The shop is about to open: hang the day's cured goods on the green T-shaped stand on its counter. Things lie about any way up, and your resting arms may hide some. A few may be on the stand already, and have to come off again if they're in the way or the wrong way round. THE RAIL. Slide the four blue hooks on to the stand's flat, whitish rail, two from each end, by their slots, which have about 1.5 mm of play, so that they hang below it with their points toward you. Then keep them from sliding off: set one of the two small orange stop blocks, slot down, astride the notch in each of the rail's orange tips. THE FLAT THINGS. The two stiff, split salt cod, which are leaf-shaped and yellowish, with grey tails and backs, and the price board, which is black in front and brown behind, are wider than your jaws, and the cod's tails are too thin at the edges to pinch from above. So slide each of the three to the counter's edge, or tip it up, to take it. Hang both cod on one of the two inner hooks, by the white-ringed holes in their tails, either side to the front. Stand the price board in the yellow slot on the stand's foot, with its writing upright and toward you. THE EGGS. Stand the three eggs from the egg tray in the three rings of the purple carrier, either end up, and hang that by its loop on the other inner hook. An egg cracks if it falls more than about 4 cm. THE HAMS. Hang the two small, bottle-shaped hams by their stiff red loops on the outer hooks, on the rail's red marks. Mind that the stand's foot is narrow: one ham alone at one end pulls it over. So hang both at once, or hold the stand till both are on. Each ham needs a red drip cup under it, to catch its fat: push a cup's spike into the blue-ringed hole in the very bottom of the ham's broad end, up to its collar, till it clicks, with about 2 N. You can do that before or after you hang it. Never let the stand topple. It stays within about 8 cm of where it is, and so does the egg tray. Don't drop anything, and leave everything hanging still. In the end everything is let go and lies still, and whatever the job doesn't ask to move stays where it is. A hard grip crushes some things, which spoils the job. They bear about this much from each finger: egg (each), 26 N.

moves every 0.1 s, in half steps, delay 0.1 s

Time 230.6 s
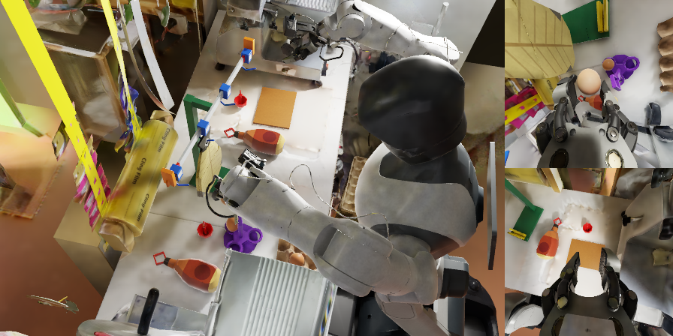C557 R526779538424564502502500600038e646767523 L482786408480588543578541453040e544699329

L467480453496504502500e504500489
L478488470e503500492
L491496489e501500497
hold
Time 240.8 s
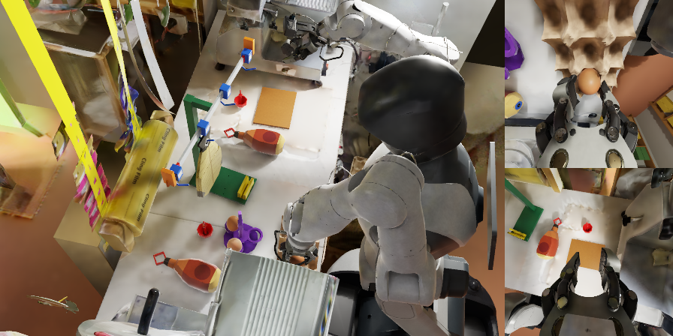C557 R526779538424564502502500600038e646767523 L532825379500600500599500483040e562691358

L500500500500500500490
L500500500500500500495
L500500500500500500495
L500500500500500500495
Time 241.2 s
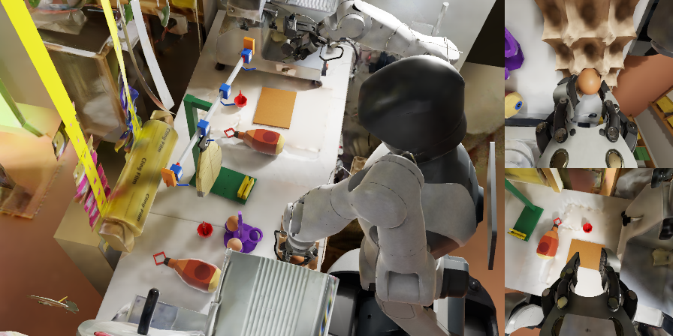C557 R526779538424564502502500600038e646767523 L532825379500600500599501483039e562691358

L500500500500500500505
L500482500
L500464500
L496454502
L499454503
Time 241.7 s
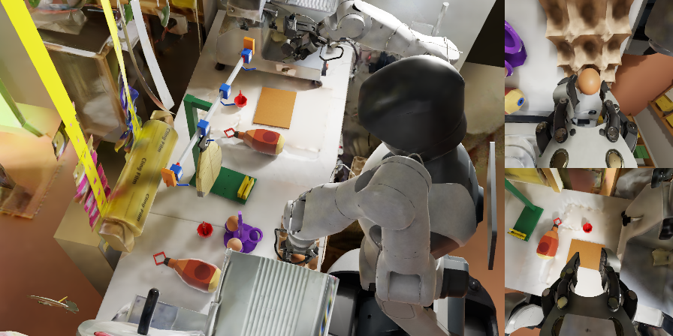C557 R526779538424564502502500600038e646767523 L532820378500600500599500483039e566689356

L497454503
L497452503
L495470504
L495488504
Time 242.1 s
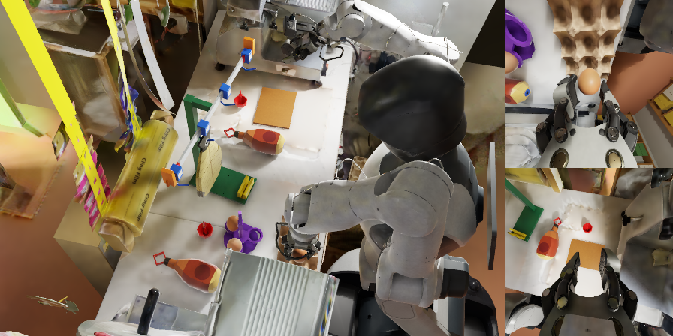C557 R526779538424564502502500600038e646767523 L532811378500600500599500483039e573687352

hold
hold
L496498506500502500500e497500499
L489496514503510501500e493502499
L482496523505522502500e486502497
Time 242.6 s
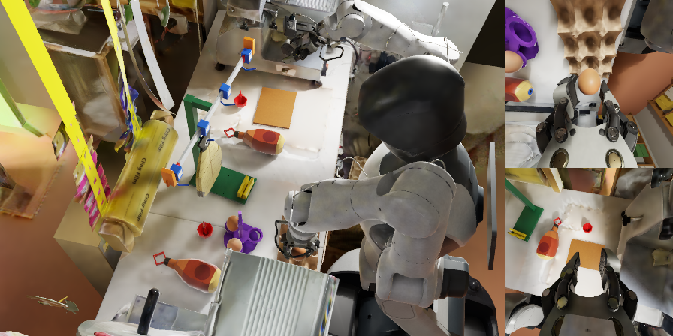C557 R526779538424564502502500600038e646767523 L531811379499600500598501481039e573687351

L477494532507530501500e477504497
L472492536506536499500e471506499
L470492537506540499500e469508498
L469492535506542499500e466508497
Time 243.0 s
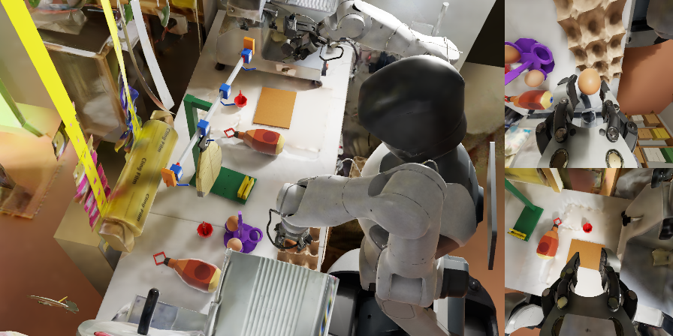C557 R526779538424564502502500600038e646767523 L526809385499600504591503459039e569687351

L472492530504540498500e466508497
L474492525502536499500e469510498
L478494519501532497500e471510498
L481494511499528498500e475508498
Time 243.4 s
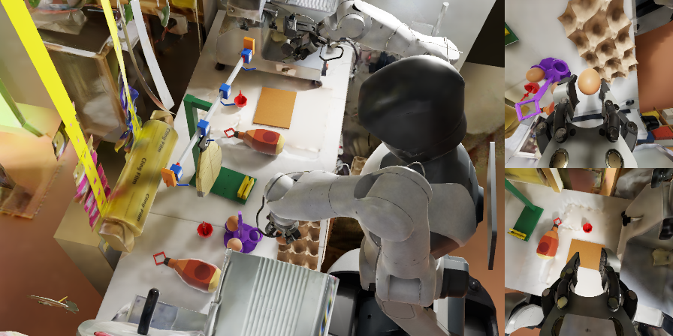C557 R526779538424564502502500600038e646767523 L520808390501600506575503434039e563689351

L483496507499520498500e480506498
L491498504499510498500e487504499
L495500504e494502501
hold
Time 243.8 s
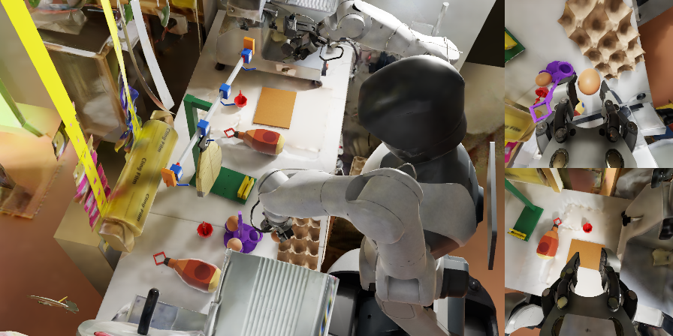C557 R526779538424564502502500600038e646767523 L517807391503600505567502426039e559690350

hold
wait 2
L499502503500504500500e497502499
L493504505500510500500e489504500
L484508513501518502500e478510501
